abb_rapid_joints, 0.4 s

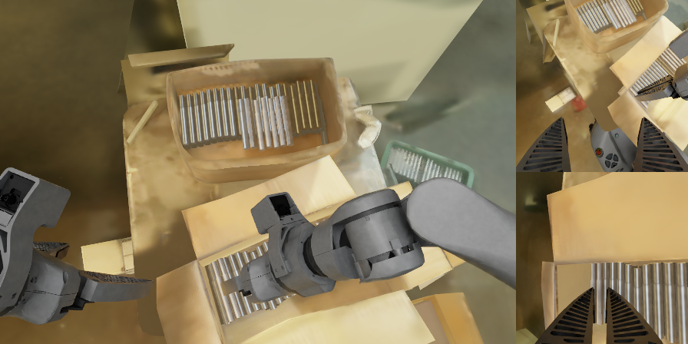R joints 11 -45 -84 -92 136 -51 -36, 423 -3 776, -6 47 -88, 22 -86 -47, 19. L joints -24 65 73 -110 -150 71 59, 450 160 936, 11 -24 -96, -46 -87 17, 119. Base. Camera 375 -14 1508, 31 -6 -95, -10 -99 3
T_ROB_R: MoveAbsJ [11.4,-45.5,-84.4,-92.2,136.4,-50.8,-35.7], vmax, fine, tool0;
T_ROB_R: g_MoveTo 18.6;
T_ROB_L: MoveAbsJ [-24.0,64.7,73.1,-109.6,-150.5,70.9,58.7], vmax, fine, tool0;
T_ROB_L: g_MoveTo 118.9;
Set_base [0.0,0.0,0.0];

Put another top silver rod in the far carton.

T_ROB_R: MoveAbsJ [11.4,-45.5,-84.4,-92.0,135.9,-51.0,-35.0], vmax, fine, tool0;
T_ROB_R: g_MoveTo 6.0;
Set_base [-0.2,-0.1,0.0];
